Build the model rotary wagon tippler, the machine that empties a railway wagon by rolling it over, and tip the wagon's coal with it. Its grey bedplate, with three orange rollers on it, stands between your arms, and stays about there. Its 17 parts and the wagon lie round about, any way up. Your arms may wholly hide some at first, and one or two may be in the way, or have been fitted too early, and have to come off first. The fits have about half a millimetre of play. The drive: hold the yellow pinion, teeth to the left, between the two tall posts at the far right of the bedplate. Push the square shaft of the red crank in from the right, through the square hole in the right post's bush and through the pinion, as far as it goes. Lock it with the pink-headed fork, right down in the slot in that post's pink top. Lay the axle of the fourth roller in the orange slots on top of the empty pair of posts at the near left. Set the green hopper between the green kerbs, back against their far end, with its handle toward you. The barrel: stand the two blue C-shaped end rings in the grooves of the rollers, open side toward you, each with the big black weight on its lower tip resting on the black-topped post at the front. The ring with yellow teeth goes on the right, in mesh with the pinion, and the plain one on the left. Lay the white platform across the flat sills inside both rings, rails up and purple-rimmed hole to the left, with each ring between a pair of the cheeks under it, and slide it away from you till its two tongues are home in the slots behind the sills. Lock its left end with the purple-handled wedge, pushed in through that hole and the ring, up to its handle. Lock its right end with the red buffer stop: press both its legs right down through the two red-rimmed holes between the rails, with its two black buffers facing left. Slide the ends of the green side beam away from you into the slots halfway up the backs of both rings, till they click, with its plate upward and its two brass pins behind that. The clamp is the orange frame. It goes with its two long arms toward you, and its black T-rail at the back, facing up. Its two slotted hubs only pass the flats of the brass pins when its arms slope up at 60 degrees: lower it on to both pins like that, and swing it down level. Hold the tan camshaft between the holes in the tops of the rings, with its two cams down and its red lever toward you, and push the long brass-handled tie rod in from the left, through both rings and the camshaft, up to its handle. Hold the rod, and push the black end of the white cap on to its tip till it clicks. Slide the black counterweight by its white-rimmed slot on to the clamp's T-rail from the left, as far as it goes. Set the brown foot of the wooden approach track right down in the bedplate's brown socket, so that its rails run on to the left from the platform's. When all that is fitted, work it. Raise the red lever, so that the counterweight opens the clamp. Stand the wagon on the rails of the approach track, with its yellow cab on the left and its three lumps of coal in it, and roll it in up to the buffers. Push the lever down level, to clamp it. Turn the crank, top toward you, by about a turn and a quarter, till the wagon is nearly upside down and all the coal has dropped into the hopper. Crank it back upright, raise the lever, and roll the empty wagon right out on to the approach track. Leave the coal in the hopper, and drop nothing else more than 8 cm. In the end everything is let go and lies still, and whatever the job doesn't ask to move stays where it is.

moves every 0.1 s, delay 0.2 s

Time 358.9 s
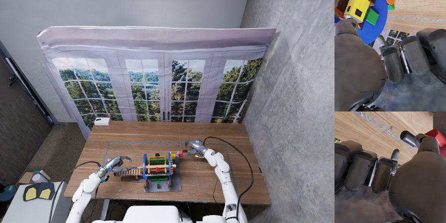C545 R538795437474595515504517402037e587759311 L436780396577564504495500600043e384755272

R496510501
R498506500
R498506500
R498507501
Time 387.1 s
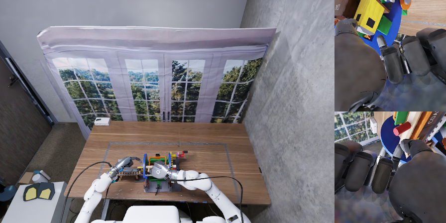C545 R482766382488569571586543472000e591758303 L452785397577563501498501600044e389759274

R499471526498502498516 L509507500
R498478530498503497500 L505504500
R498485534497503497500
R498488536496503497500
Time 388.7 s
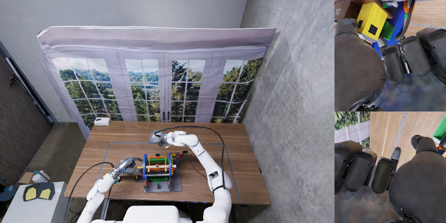C545 R481759431514584552584518449026e571737349 L455788397577563501498501600044e390760275

R499512516497502498500
R499512509
R500515507
R500517505499501499500
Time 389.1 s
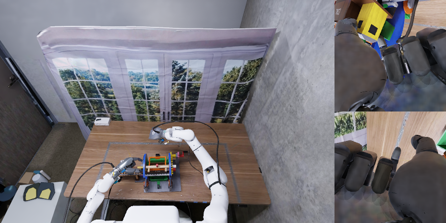C545 R481766440518586548583513446026e565733353 L455788397577563501498501600044e390760275

R499515503
R498511502
R500510502
R500509502
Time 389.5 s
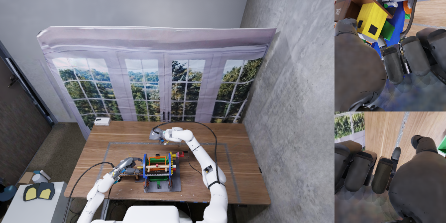C545 R481771442519586547583512445026e564733353 L455788397577563501498501600044e390760275

R499508502
R499508502499500500500
R499507502
R500504501 L500500500500500500495
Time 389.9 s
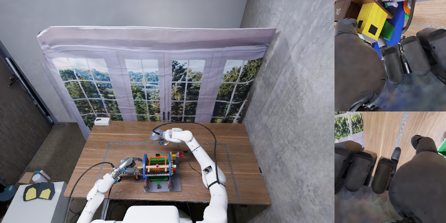C545 R481774443519586547583511445026e564734353 L455788397577563501498501600044e390760275

L500500500500500500495
L500500500500500500495
L500500500500500500495
L500500500500500500495
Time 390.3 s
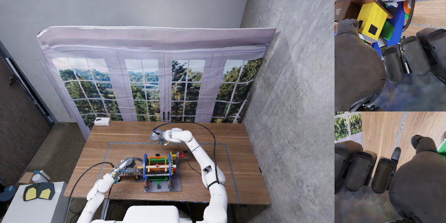C545 R481776443519587546583511445026e563733353 L455788397577563501498501600040e390760275

L500500500500500500495
L500500500500500500495
L500500500500500500495
L500500500500500500495
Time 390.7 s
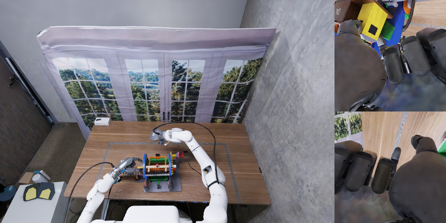C545 R481776443519587546583511445026e563733353 L455787397577563501498501600030e390760275

L500500500500500500495
L500500500500500500495
L500500500500500500495
L500500500500500500507
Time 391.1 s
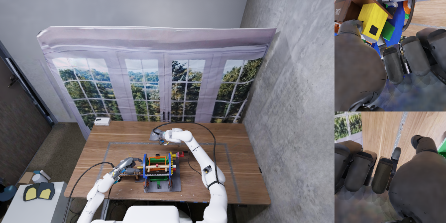C545 R481776443519587546583511445026e563734353 L455787397577563501498501600029e390760275

hold
hold
hold
hold
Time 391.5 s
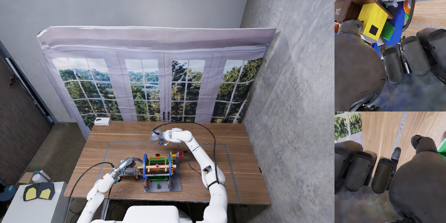C545 R481776443519587546583511445026e563734353 L455787397577563501498501600028e390760275

L500499500
L494499500
L489499499
L491499499
L492500500
L492500500
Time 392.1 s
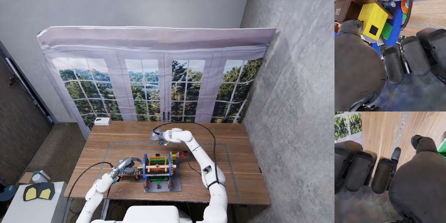C545 R481776443519587546583511445026e563734353 L453787397577564501498501600028e389760275

L491500499
L493500499
L493500499
L492500499
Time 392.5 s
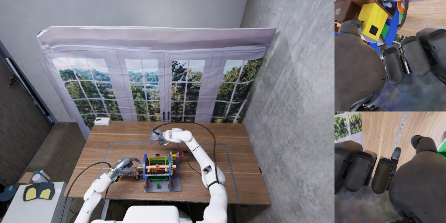C545 R481776443519587546583511445026e563734353 L450787397577564501498501600028e388759275

L493500499
L496500499
hold
hold
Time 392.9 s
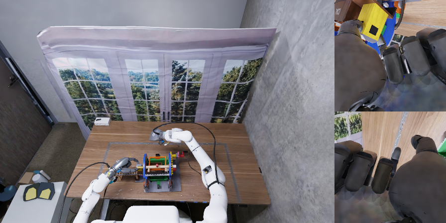C545 R481776443519587546583511445026e563734353 L448787397577564501498501600028e388759275

hold
L491500499
L482500499
L472500500
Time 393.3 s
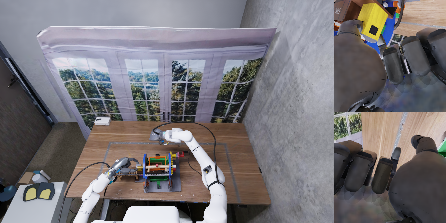C545 R481776443519587546583511445026e563734353 L447787397577563501498501600028e387758275

L468500499
L466501499
L466501499
L466501500
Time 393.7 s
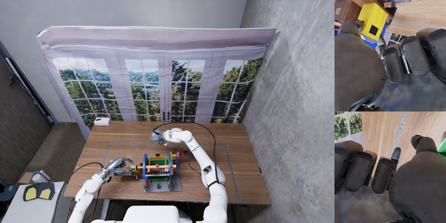C545 R481776443519587546583511445026e563734353 L436787397577563501498501600028e385756276

L467501500
L480500501
L482500501
L481500500
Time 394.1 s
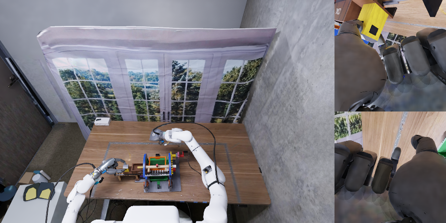C545 R481776443519587546583511445026e563734353 L424787396577563501498501600028e382754278

L479500501
L489500501
L492500500
L491500500
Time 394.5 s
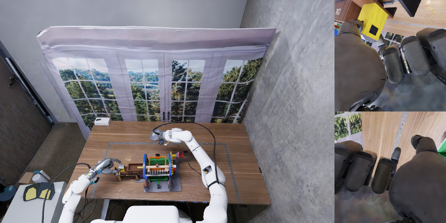C545 R481776443519587546583511445026e563734353 L417787396577563501498501600028e381753279

L490500500
L491500500
L495500500
L495500501
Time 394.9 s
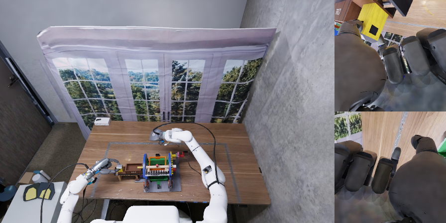C545 R481776443519587546583511445026e563734353 L414787396577563501498501600028e380752281

L494500501
L493500500
L496500500
hold
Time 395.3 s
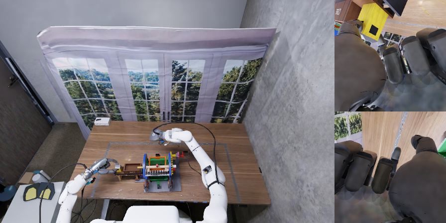C545 R481776443519587546583511445026e563734353 L411787396577563501498501600028e380752281

hold
hold
hold
L500500500500500500520
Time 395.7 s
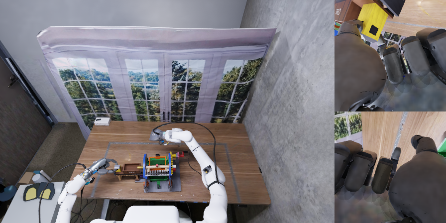C545 R481776443519587546583511445026e563734353 L410787396577563501498501600028e380752282

L500500500500500500520
L500500500500500500510
hold
hold
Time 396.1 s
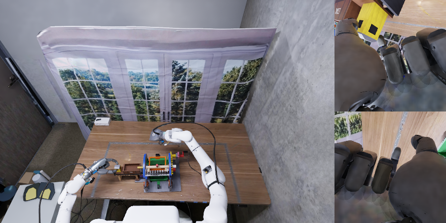C545 R481776443519587546583511445026e563734353 L410787396577563501498501600042e380752282

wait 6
L489491500
L477481500
L478476500504501504500
L487476498508501508500
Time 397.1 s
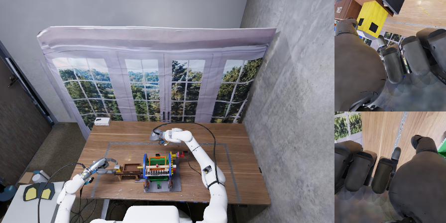C545 R481776443519587546583511445026e563734353 L408785395578563501498501600043e379751282

L499484495512503511540
L507491493514504513540
L511496493514503513529
L511496493514503512514
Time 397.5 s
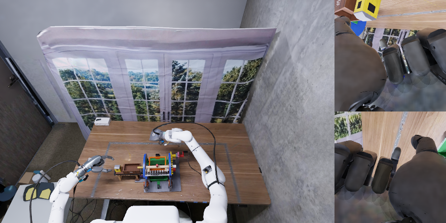C545 R481776443519587546583511445026e563734353 L404777395569572507502488599072e377748281

L510497492514504512506
L510497493514503513500
L510498494514503513500
L511498493514504513500
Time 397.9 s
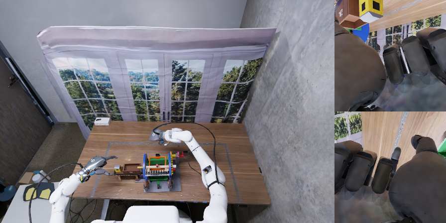C545 R481776443519587546583511445026e563734353 L408777392555581519511470595093e379750277

L510499494515503513500
L510498495515503512500
L510498495515503512500e512510491
L510498496515503513500e510507489
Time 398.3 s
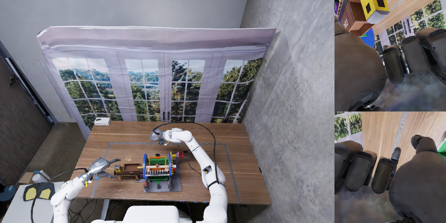C545 R481776443519587546583511445026e563734353 L413778389540585533523456587093e385756273

L511501493514504513500
L511503492514504512500
L510502494515503512500e510503483
L510501495515503513500e501495477
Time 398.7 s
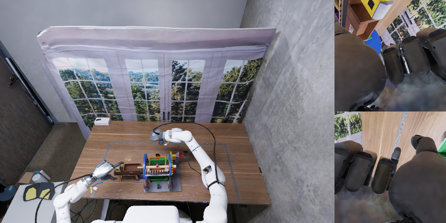C545 R481776443519587546583511445026e563734353 L417780387527583548537445575093e391760269

L513507491514504514500
L515509491513505513500
L514509492513504512500e504494477
L513510492514504513500e503492476
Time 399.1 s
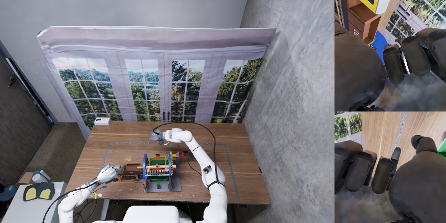C545 R481776443519587546583511445027e563734353 L421782385514575565552439560093e394760262

L515514490513504513500
L515514490513504512500
L515517490513504512500
L515520491513504512500e497488483
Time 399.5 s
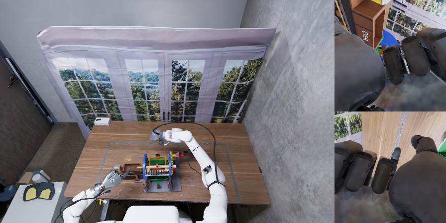C545 R481776443519587546583511445027e563734353 L425786383504562578566440545093e396758254

L515525491513504512500e493487487
L514533489512505513500
L513538490509504510500
L509535493507502506500e495498504
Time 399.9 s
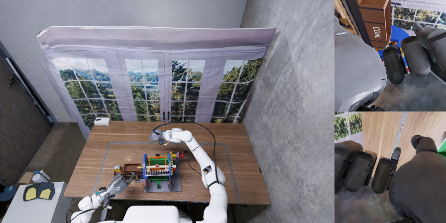C545 R481776443519587546583511445027e563734353 L429793381498545589579446529093e395755248

L506530496505501504500e488495507
L505527495503501504500
L504517496
L502509504e488496511
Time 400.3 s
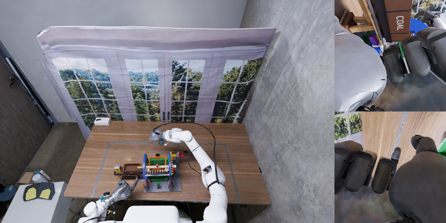C545 R481776443519587546583511445027e563734353 L432806379497535594585452521093e394754249

L501507508e483495515
L501510507
L502509505
L500506505e491497511
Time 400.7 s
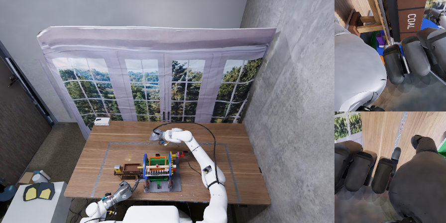C545 R481776443519587546583511445027e563734353 L433810380496534594586453521093e391754253

L500505505e488495512
L500507504
L501506504
L501503504
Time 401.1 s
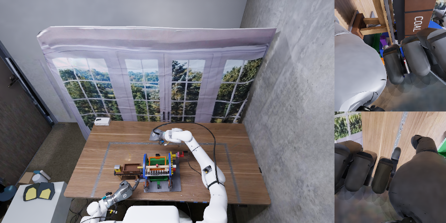C545 R481776443519587546583511445027e563734353 L433813382496534594586453521093e388753257

L501500502e493496506
Le493495505
hold
hold
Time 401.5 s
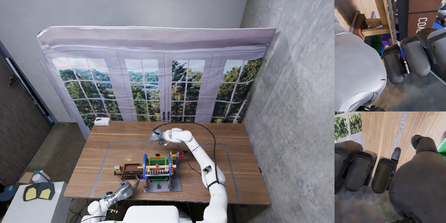C545 R481776443519587546583511445027e563734353 L433814383497534594586452521093e387753259

hold
hold
L499502503
L498503507
L499504508
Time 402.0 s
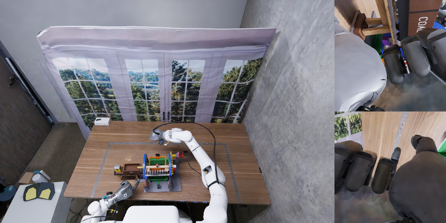C545 R481776443519587546583511445027e563734353 L433814383497535594586453521093e386753259

L500504508e493498514
L501503507e490496515
L501502508
L502501507
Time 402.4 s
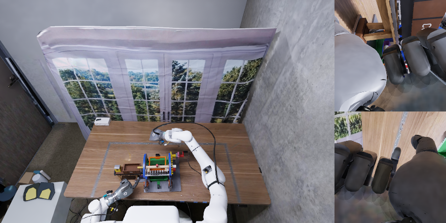C545 R481776443519587546583511445027e563734353 L432815387496534594586452521093e386754263

L500500508
L500501506e494497510
L500501506e493496511
L501501506
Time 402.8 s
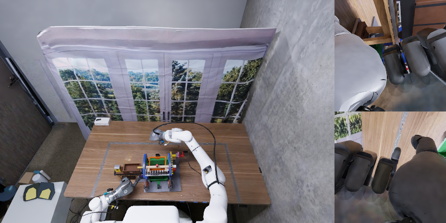C545 R481776443519587546583511445027e563734353 L432815390496534594586453521093e384753266

L501501505
L500500503
hold
hold
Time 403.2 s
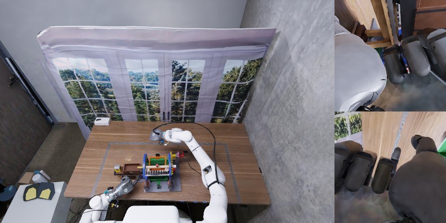C545 R481776443519587546583511445027e563734353 L432815392496534594586453520093e383753269

hold
L502501500
L504501500
L504500500
L504499500
L504498500e494495505
L504498500e493494506
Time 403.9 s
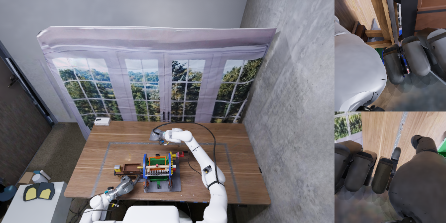C545 R481776443519587546583511445027e563734353 L432815392496534594586453521093e383753270

L505498499
L505498499
L505498498
L505499497
